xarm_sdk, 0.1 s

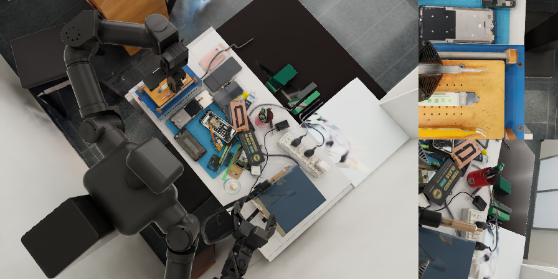R 263 -323 273, 76 25 -60, 30 -95 -2, 103. L 303 243 137, -19 -1 -98, -3 100 0, 11. Camera 190 -130 1224, 8 10 -99, 77 -64 0
right.set_servo_cartesian([263.1, -323.0, 273.0, -178.0, -53.2, 15.8])
right.set_gripper_position(850)
left.set_servo_cartesian([303.5, 243.1, 136.6, -179.8, -10.8, -178.2])
left.set_gripper_position(88)

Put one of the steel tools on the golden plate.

left.set_servo_cartesian([303.3, 243.2, 131.5, -179.9, -10.9, -178.3])
left.set_gripper_position(0)
